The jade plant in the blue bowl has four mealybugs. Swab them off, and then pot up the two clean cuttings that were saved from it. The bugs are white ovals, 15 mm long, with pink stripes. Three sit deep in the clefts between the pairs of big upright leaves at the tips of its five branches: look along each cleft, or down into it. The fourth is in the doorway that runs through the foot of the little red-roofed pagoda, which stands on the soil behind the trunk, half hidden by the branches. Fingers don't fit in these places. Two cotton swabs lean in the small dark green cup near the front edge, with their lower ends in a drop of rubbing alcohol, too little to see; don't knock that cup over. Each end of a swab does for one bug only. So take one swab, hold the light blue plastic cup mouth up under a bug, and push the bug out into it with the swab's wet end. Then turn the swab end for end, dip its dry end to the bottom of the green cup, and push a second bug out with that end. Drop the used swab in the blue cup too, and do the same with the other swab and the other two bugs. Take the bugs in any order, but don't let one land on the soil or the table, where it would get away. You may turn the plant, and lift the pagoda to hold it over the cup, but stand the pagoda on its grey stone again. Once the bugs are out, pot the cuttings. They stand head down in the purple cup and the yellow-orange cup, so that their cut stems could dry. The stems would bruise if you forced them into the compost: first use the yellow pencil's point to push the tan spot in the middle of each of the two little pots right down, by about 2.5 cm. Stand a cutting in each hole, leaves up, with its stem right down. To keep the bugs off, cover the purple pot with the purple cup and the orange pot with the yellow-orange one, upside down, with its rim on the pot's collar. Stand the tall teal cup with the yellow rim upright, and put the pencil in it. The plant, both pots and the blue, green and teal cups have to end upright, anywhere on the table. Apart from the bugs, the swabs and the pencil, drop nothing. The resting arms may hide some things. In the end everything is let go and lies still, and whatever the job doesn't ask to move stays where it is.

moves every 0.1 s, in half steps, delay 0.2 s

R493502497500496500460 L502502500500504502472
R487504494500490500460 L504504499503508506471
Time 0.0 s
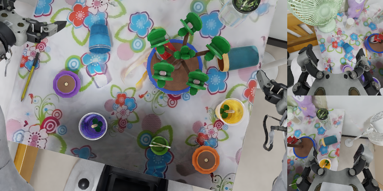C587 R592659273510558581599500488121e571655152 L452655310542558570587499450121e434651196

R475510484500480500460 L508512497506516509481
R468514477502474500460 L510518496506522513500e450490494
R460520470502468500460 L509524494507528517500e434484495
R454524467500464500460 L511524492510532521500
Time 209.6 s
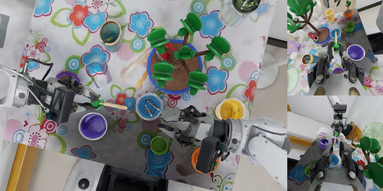C587 R516657244402496520520466592020e622621178 L478670255585550488470528409016e379592219

L474502517510500535500
L474504517510500537500
L476502516510500537500
L476502516508502535500
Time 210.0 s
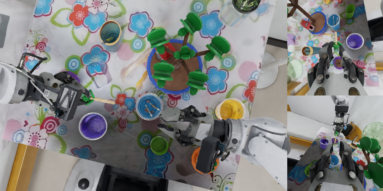C587 R516657244402496520520466592020e622621178 L472672258568572491464523410016e378588218

L476502516508502535500
L479502518510500537500
L478502516510500537500
L480502514508502535500
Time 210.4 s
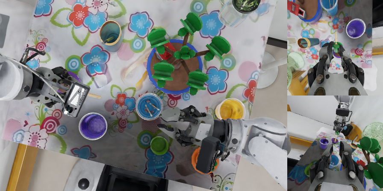C587 R516657244402496520520466592020e622621178 L466673261549587495459518411016e379588219

L478504514508502535500
L478504516508502535500
L478504514508502535500
L478504514508502535500
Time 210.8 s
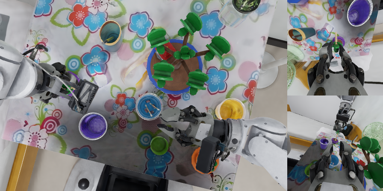C587 R516657244402496520520466592020e622621178 L459674265520598502455511411016e383593225

L480506512508500533500
L484508511507500529500
L489508508504500522500
L493510505502500514500e517490526
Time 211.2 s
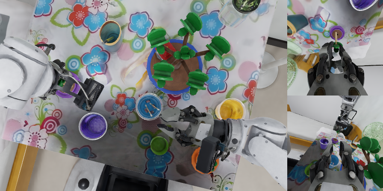C587 R516657244402496520520466592020e622621178 L454675268496600507453504412016e387596232

L493512505502500510500e512482524
L489510508504502511500
L493508507504500510500
L496512503
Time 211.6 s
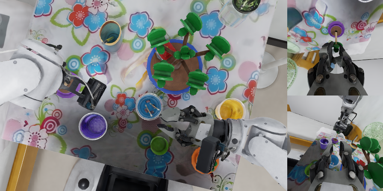C587 R516657244402496520520466592020e622621178 L453677269488599509452502412016e390595236

L498514500e506486513
L498510498e506484511
L496502503
hold
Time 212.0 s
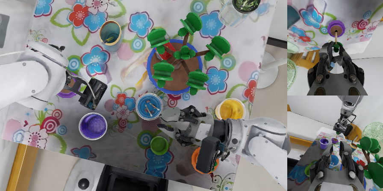C587 R516657244402496520520466592020e622621178 L452679269486599509452501412016e392595238

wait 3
L500502500
L500506500498500498500
L502508498e503482508
L500510498e504480510
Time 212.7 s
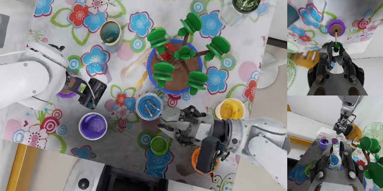C587 R516657244402496520520466592020e622621178 L452680269486599509453501412016e392593238

L498510500500502500500
L498510502
L498510500
L500508498
